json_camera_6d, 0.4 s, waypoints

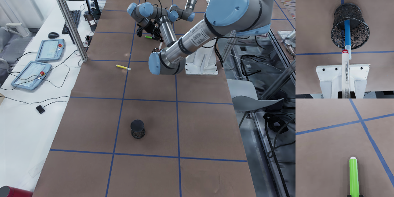R 54 -586 1665, -53 31 79, 32 -79 53, 14. L 103 -444 1309, 67 46 58, 7 -82 57, 14. Camera 1067, -1 -56 -83
{"right": {"position": [0.054, -0.586, 1.665], "rotation": [-0.785, -0.532, -0.317, 0.320, -0.787, 0.528], "gripper": 0.014}, "left": {"position": [0.103, -0.444, 1.309], "rotation": [-0.737, 0.338, 0.585, 0.075, -0.819, 0.568], "gripper": 0.014}}

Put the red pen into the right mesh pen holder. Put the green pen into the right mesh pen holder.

{"right": {"position": [0.054, -0.586, 1.665], "rotation": [-0.785, -0.533, -0.317, 0.321, -0.786, 0.528], "gripper": 0.007}, "left": {"position": [0.092, -0.414, 1.355], "rotation": [-0.744, 0.344, 0.573, 0.075, -0.809, 0.583], "gripper": 0.003}}
